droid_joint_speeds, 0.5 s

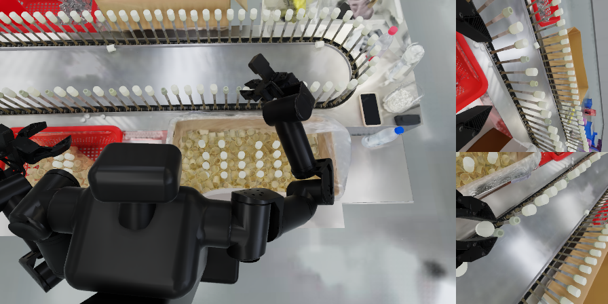R joints -23 -40 15 -119 8 65 73, 484 -204 395, 31 52 -80, 86 -51 0, 27. L joints 33 7 61 -139 2 41 -76, 259 443 412, 75 -30 -59, -38 -93 0, 103. Camera 30 -177 1322, 22 2 -98, 10 -100 0

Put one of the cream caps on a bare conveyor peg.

[0.00, 0.01, 0.00, 0.01, 0.01, 0.00, 0.00, 0.84, 0.00, 0.00, 0.00, 0.00, 0.00, 0.00, 0.00, 0.00]
